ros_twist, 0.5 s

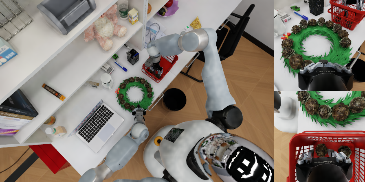R 417 -323 32, -30 6 -95, 95 9 -29, 44. L 365 -54 38, 47 -48 -74, -71 -71 1, 0. Camera 223 118 1227, 18 -20 -96, -73 -68 0

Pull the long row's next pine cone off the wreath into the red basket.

right_twist: {linear: {x: -0.001, y: 0.003, z: 0.149}, angular: {x: 0.01, y: -0.05, z: 0.07}}
right_gripper: {position: 0.044}
left_twist: {linear: {x: 0.000, y: 0.000, z: 0.000}, angular: {x: 0.00, y: 0.00, z: 0.00}}
left_gripper: {position: 0.000}
